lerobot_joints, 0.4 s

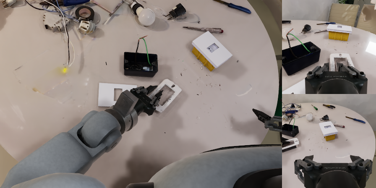R joints -119 71 69 134 20 -34 -38, 303 -327 133, 76 25 -59, 29 -96 -3, 102. L joints 69 -53 15 -109 -30 17 -3, 408 -46 23, 60 -67 -43, -72 -69 6, 22. Camera -5 200 850, 42 -20 -88, -10 -98 18
{"right_j1.pos": -119.3, "right_j2.pos": 71.1, "right_j3.pos": 69.1, "right_j4.pos": 134.4, "right_j5.pos": 19.9, "right_j6.pos": -33.8, "right_j7.pos": -37.9, "right_grip.pos": 100, "left_j1.pos": 69.2, "left_j2.pos": -52.7, "left_j3.pos": 14.6, "left_j4.pos": -108.5, "left_j5.pos": -29.7, "left_j6.pos": 16.7, "left_j7.pos": -2.9, "left_grip.pos": 22}

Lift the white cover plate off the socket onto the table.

{"right_j1.pos": -102.9, "right_j2.pos": 55.7, "right_j3.pos": 55.5, "right_j4.pos": 124.3, "right_j5.pos": 22.4, "right_j6.pos": -36.8, "right_j7.pos": -33.6, "right_grip.pos": 100, "left_j1.pos": 71.2, "left_j2.pos": -48.0, "left_j3.pos": 12.1, "left_j4.pos": -116.6, "left_j5.pos": -32.3, "left_j6.pos": 21.0, "left_j7.pos": -4.3, "left_grip.pos": 94}
